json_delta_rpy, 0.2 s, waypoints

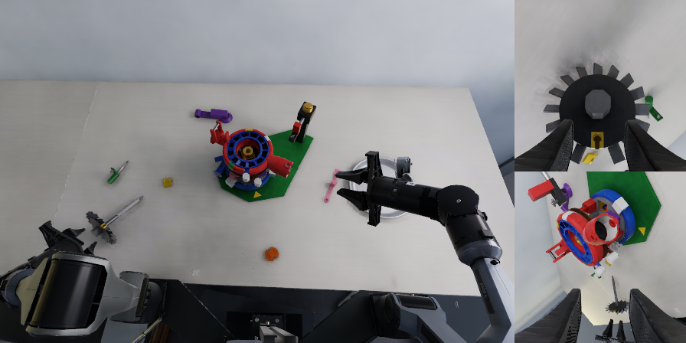R 253 -155 244, 41 71 -57, -67 -19 -71, 35. L 127 469 106, 56 5 -82, 62 63 46, 37. Camera -17 24 871, 42 2 -91, 5 -100 0

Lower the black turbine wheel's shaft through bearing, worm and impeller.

{"right": {"position": {"x": 0.5, "y": -0.3, "z": 0.6}, "rotation": {"roll": 0.8, "pitch": 0.0, "yaw": -0.3}, "grip": 0.36}, "left": {"position": {"x": -1.6, "y": 3.2, "z": -2.2}, "rotation": {"roll": -0.8, "pitch": 0.0, "yaw": 0.7}, "grip": 0.38}}
